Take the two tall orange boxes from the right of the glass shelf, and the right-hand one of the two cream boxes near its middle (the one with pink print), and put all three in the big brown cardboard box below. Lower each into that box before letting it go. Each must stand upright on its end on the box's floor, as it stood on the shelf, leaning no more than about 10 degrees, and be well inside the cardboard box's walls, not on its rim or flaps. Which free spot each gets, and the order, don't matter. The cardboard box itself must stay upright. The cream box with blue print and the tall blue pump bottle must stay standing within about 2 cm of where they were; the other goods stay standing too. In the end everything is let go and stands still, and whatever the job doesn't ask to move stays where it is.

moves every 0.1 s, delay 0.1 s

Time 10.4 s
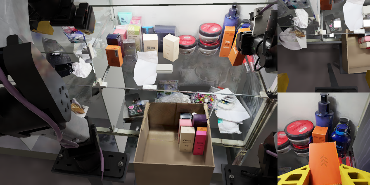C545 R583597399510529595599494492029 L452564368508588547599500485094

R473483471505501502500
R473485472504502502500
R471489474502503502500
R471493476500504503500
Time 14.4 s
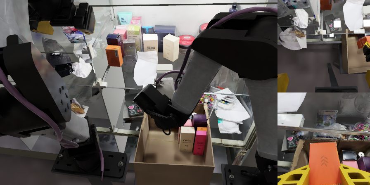C545 R517640374516554583599490488029 L452564368508588547599500485094

R499491506505503502500
R499491506505503501500
R499492505504503501500
R499494504503502501500
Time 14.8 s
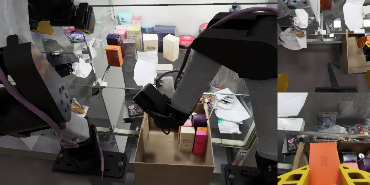C545 R517639375517551584599491485028 L452564368508588547599500485094

R500497502
hold
hold
hold
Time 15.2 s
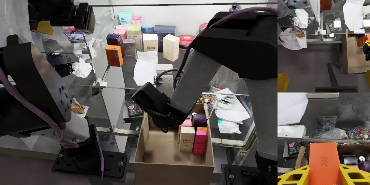C545 R516638376518550585598492484028 L452564368508588547599500485094

R500501499
R500501499
R501501499
R501502499
R501502499
hold
R501501499
R500516499
R499531499
R499541498
R499543499
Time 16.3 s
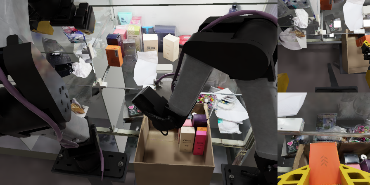C545 R517648375519552583598488485028 L452564368508588547599500485094

R495538501502500503500
R493533503503500505500
R490533505503500505500
R488532508504500506500
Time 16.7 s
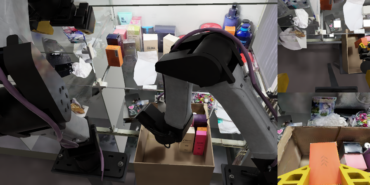C545 R519661374520552583598487485028 L452564368508588547599500485094

R488532508504500506500
R492529515503500505500
R494525522502500504500
R494513521502500504500
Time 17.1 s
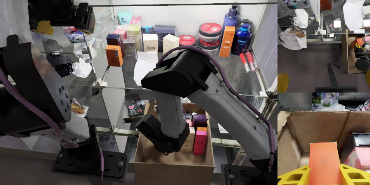C545 R517673376519551584598489485028 L452564368508588547599500485094

R496509524501500503500
R497509523
R497512522
R499512520499497500500
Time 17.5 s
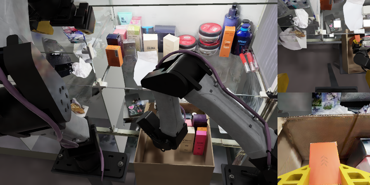C545 R517676384520550585598492482028 L452564368508588547599500485094

R499511515498497500500
R497509513499496500500
R495507512499497501500
R496506510499497501500
